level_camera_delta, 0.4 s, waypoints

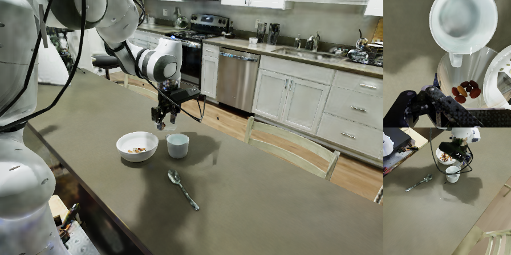R -94 491 897, -7 100 5, -65 -1 -76, 72. Camera 609, 1 49 87, 100 -2 0

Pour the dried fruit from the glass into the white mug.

R502500502501499500460
